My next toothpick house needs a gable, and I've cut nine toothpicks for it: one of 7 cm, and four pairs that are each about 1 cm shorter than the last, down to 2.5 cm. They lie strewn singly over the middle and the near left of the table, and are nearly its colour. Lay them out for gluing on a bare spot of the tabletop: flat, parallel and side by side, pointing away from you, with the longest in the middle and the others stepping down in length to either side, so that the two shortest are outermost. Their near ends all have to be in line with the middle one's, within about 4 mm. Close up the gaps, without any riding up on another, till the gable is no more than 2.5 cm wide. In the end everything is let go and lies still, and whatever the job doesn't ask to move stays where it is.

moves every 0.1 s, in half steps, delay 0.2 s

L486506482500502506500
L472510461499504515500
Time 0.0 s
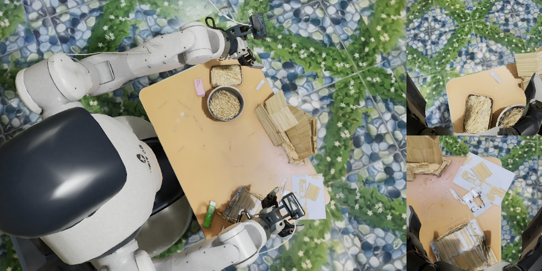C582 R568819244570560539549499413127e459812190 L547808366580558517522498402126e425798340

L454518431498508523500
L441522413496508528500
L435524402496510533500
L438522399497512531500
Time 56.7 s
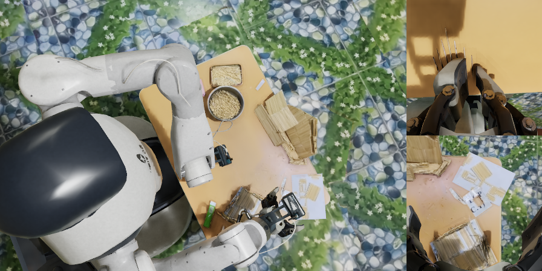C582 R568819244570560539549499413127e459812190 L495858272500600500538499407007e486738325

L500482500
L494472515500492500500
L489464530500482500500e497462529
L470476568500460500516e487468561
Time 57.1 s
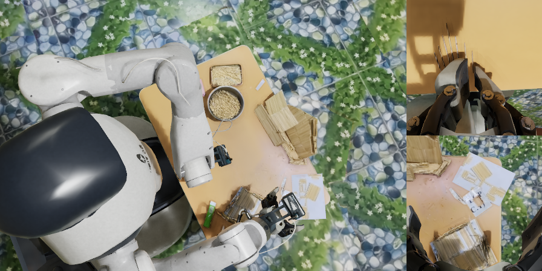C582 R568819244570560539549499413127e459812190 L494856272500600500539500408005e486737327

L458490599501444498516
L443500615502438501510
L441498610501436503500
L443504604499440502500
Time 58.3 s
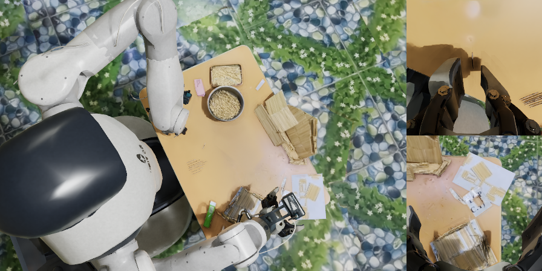C582 R568819244570560539549499413127e459812190 L476857308500600501592500462020e470735361

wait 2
L501506503500498500490
L500510504500496500490
L499510504499498502493
L497508501
L497506501
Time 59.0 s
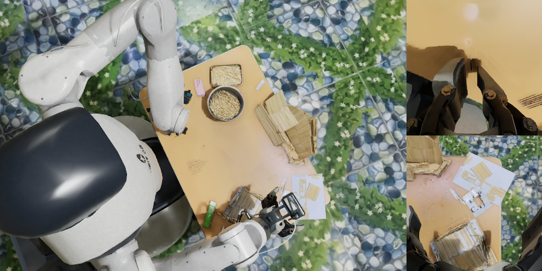C582 R568819244570560539549499413127e459812190 L476858308501600500593499463010e470736361

L497504501
hold
L497502501
L496502500500500500492
L496502500500500500492
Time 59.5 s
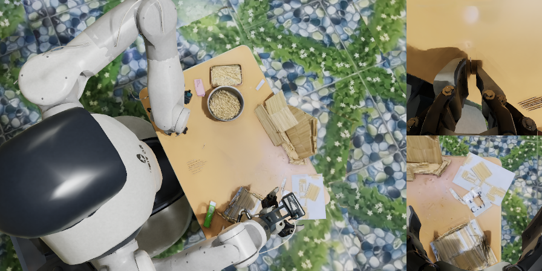C582 R568819244570560539549499413127e459812190 L477858308500600500593500463008e470736361

L496502500
hold
hold
hold
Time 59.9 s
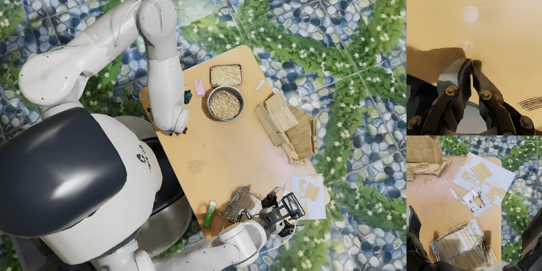C582 R568819244570560539549499413127e459812190 L477859308501600500593499463000e470736361

L497482501
L497464501
L506470500
L510488497
L505496498
L505496498
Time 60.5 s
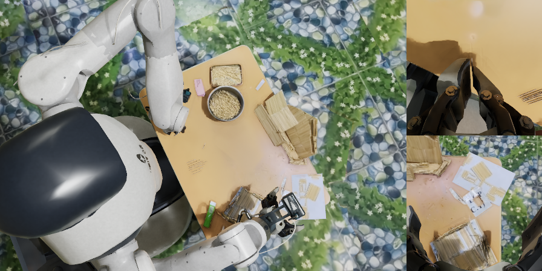C582 R568819244570560539549499413127e459812190 L475855309500600500593500463000e470733362

L505496498
L507496498
L504498500
hold
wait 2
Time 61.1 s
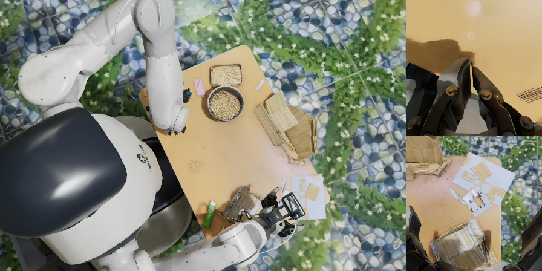C582 R568819244570560539549499413127e459812190 L476854308500600500593500463000e470733361

L507492488500510500500
L512486475500522500500
L524490449500542500500
L530496432500556500500
L535500426499560497500
L534500427499560497500
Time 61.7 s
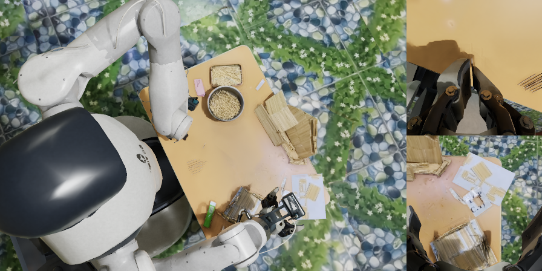C582 R568819244570560539549499413127e459812190 L479852302500600500583500444000e474732355

L533506429500560500500
L533512429502558501500
L525524452502540501500
L513532471500522500500
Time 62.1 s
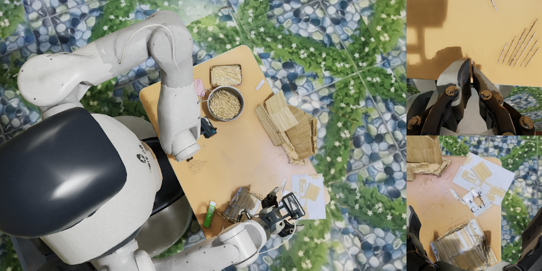C582 R568819244570560539549499413127e459812190 L486853286500600500546500411000e482732341

L503526493500508500500
L498518499
L497510501e503498486
L496504500e503494486
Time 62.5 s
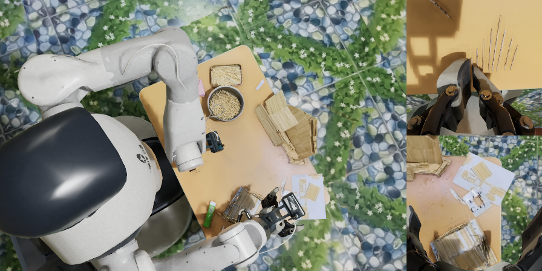C582 R568819244570560539549499413127e459812190 L489858283501600499538499407000e484734333

hold
hold
hold
hold
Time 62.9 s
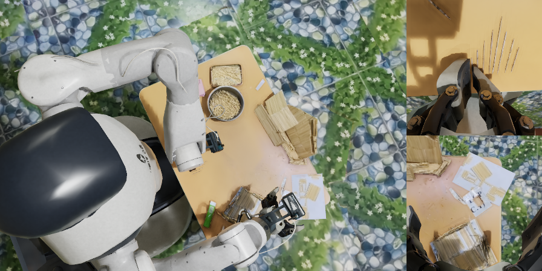C582 R568819244570560539549499413127e459812190 L488858283501600499537499407000e485734332

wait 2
L500502500500500500514
L500502500500500500507
L500500500
L500498500
L500490500
L500482500
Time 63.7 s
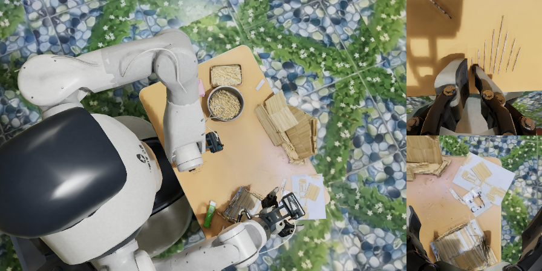C582 R568819244570560539549499413127e459812190 L488858283501600500537499407005e485734332

L511474504500490500500
L517470511500478500500
L529478520501460498516
L535486526501448498516e492494527
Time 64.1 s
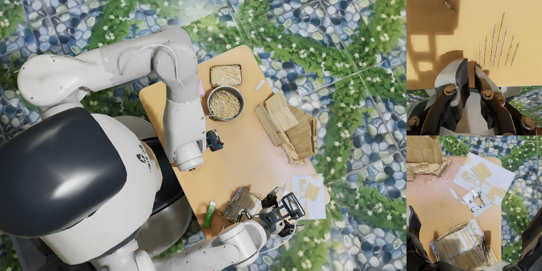C582 R568819244570560539549499413127e459812190 L488855283500600500542500409005e484732334

L541494528499442497510e491502529
L544498532501442498500
L541508528500446500500
L538514525501448498500
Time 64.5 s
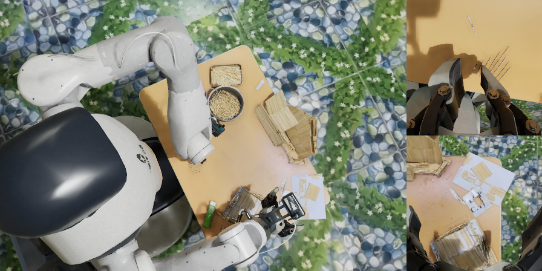C582 R568819244570560539549499413127e459812190 L494852288500600500573500431020e483731339

L527520519501464498500
L515522512500480500500
L507514505500490500500
L503506503
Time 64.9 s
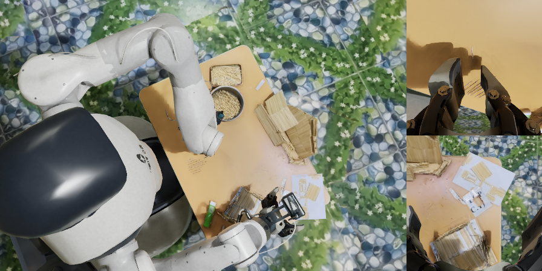C582 R568819244570560539549499413127e459812190 L500855292500600500590500456020e481735343

hold
hold
hold
L500506504500498500490
L500510504500498500490
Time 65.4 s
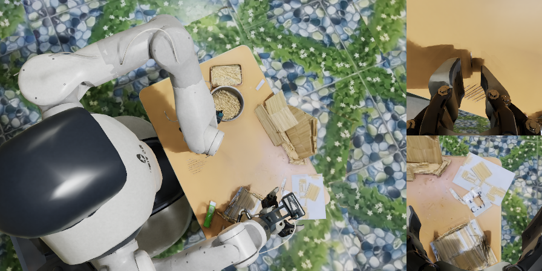C582 R568819244570560539549499413127e459812190 L501856292500600500591500459020e481736343

L499510504500498500493
L499508502
L500506500
hold
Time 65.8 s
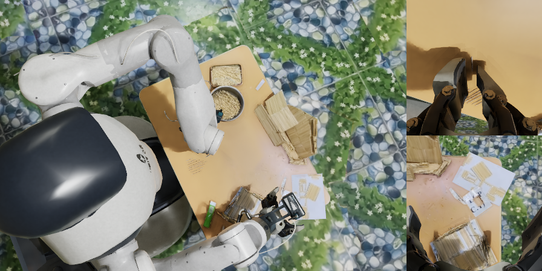C582 R568819244570560539549499413127e459812190 L501858293500600500592500460009e481737343

hold
L498504499
L498504499500500500492
L498504499500500500492
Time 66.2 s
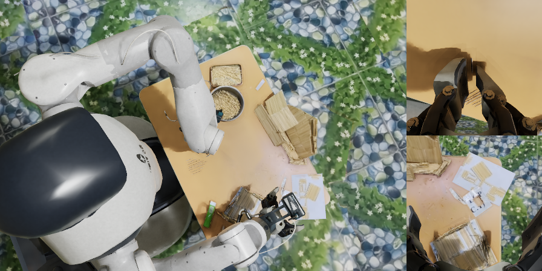C582 R568819244570560539549499413127e459812190 L501858293500600500592500460008e481737343

L496502500
hold
hold
hold
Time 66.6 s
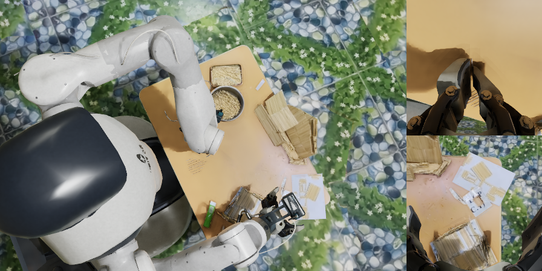C582 R568819244570560539549499413127e459812190 L501858293501600500592499460000e481737343

L498484499
L498464499
L503470499
L504486500
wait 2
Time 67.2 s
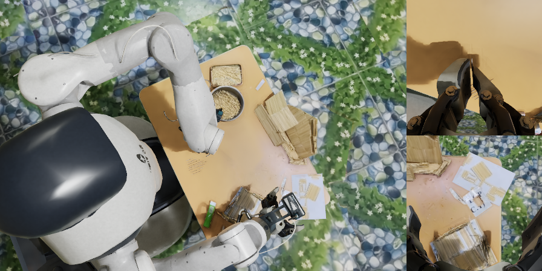C582 R568819244570560539549499413127e459812190 L501854293500600501592500460000e481734343

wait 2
L497492486500512500500
L492484476500522500500
L486488452498540499500
L483496438498554499500
L478500429499558502500
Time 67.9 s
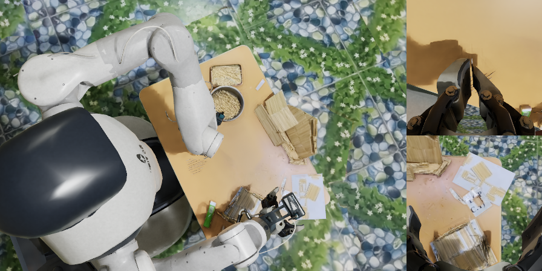C582 R568819244570560539549499413127e459812190 L500852289501600500584499446000e482733340

L479500432500556500500
L483506433500554500500
L480512435500554500500
L486524454500538500500
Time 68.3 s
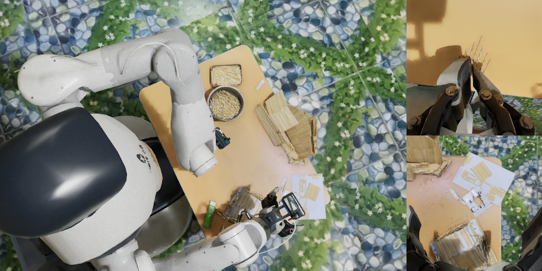C582 R568819244570560539549499413127e459812190 L495853276500600500555500416000e485734330

L488532474502522501500
L497526492502508501500
L497516497
L499508502
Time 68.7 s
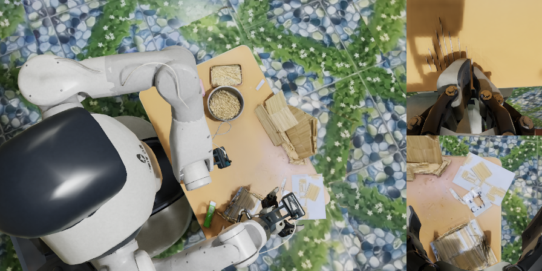C582 R568819244570560539549499413127e459812190 L494857269501600500538500407000e486736322

L498504499
hold
hold
hold
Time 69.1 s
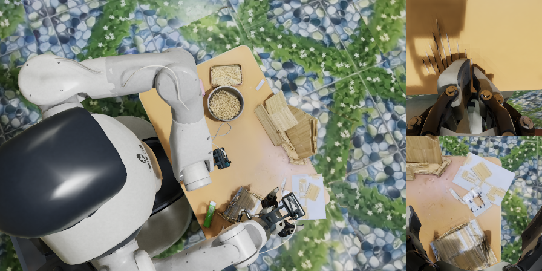C582 R568819244570560539549499413127e459812190 L494858269500600500538500407000e486737322

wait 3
L500500500500500500514
L500502500500500500507
L500500500
hold
L499490502
L499482502
